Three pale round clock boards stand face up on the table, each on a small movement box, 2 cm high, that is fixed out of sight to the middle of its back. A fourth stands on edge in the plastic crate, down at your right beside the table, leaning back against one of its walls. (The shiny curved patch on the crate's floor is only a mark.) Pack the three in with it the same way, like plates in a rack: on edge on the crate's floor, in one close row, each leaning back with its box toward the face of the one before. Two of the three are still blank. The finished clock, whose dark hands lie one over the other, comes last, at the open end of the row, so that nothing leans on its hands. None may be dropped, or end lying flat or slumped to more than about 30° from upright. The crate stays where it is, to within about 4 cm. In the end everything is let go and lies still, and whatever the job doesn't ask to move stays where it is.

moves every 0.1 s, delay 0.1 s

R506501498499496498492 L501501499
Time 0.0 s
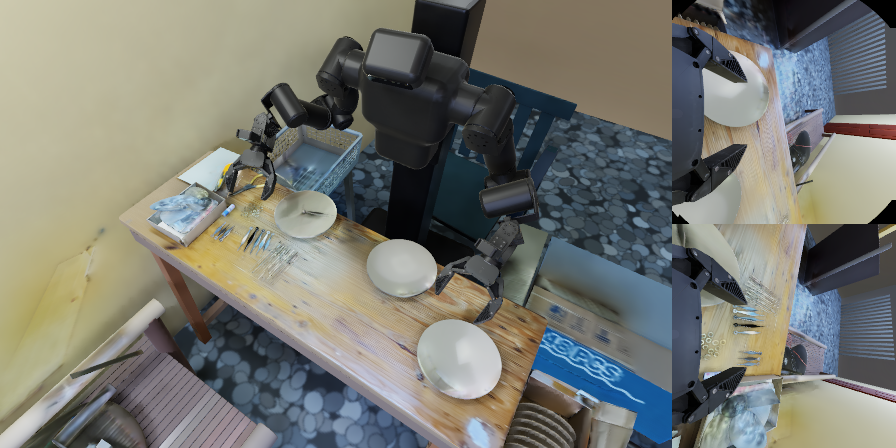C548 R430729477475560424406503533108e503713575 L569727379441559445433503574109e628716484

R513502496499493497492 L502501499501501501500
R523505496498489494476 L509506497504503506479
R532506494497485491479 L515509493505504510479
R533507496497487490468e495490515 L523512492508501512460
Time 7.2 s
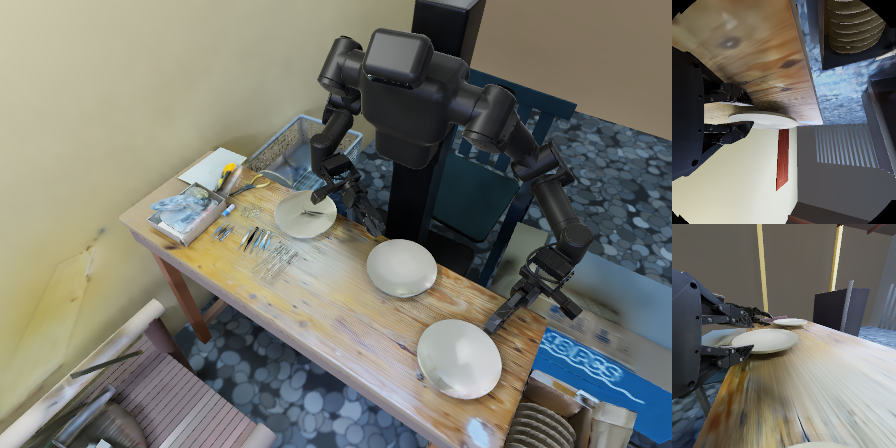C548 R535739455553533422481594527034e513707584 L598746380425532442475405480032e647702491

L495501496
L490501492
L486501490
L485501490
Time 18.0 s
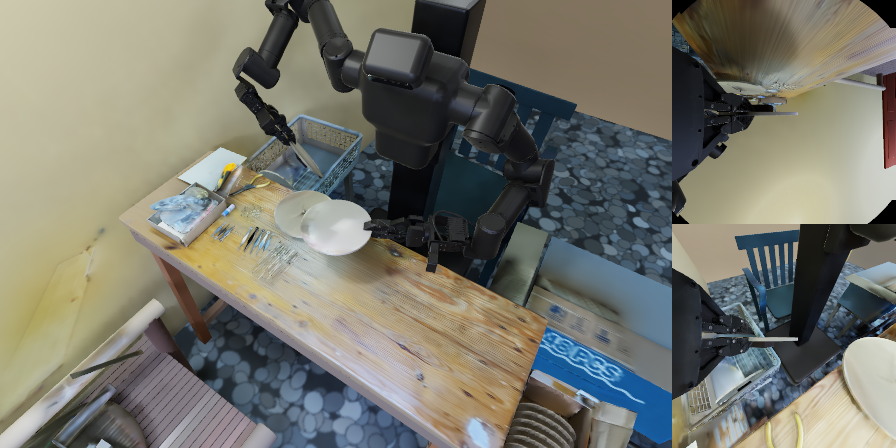C548 R461739563552585511423552463007e476632607 L520721447401501511500400500007e642707490

R487523527499486510494 L497500504
R487524527499486510494 L498500503
R489526526498487509494 L499500502
R490527524498487508494 L499500502e503499496
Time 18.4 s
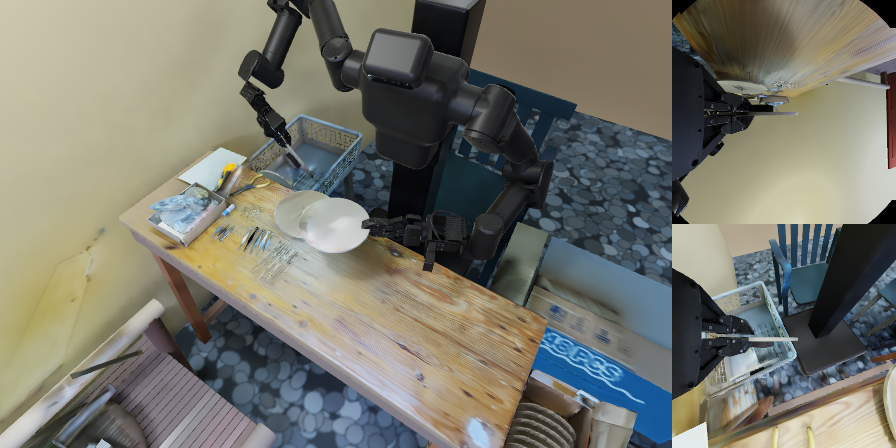C548 R455748572534592518426539445007e478630607 L519721448401500512500400500007e642707490

R492528523497487508494 Le503498496
R493530521496487507494 L500500502
R495531521496487506494
R495530519497488505494e497509501
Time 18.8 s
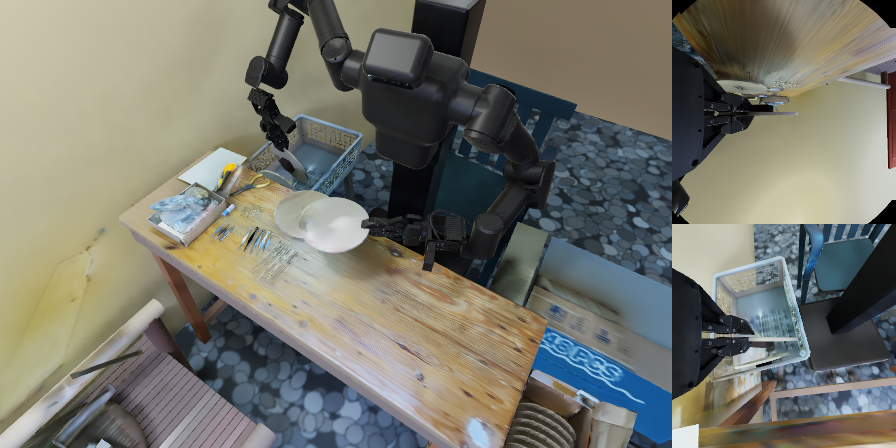C548 R450760579519597517435525429007e477630607 L519721449401500512500400500007e642707489

R499520513498493503494e499508501
R499517508498495502494
R498517507497494502494
R498516508498495502494
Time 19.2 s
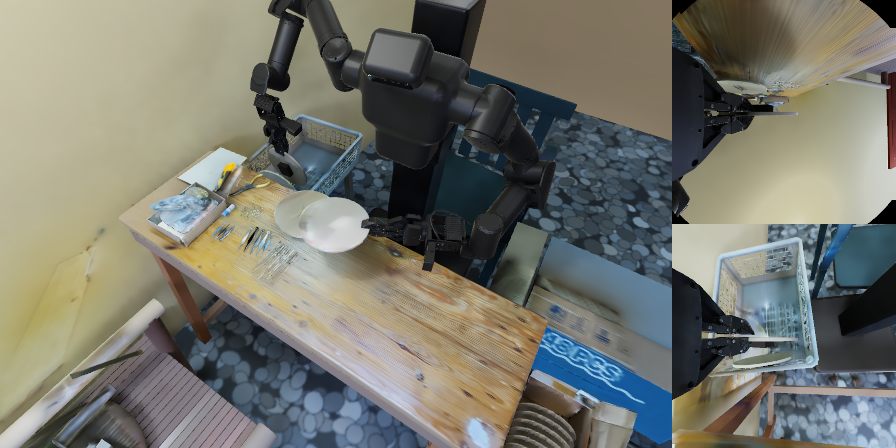C548 R449769583512598515443519420007e476633607 L519721449401500512500400500007e642707489

R498513507499496502494
R499510504499496501494
R500508504499497501494
R499507504499498501494
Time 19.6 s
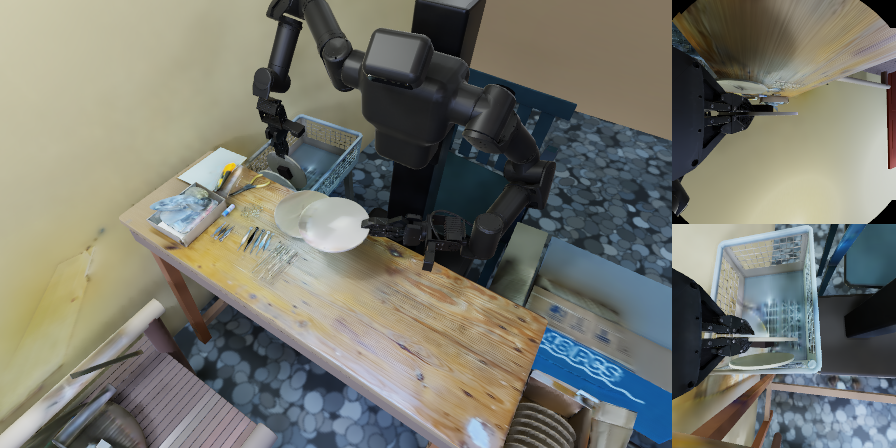C548 R448773585509599513447516416007e474634607 L519721449401500512500400500007e642707489

R499507504499498501494
R499507503
R499506503499498501494
R499506503
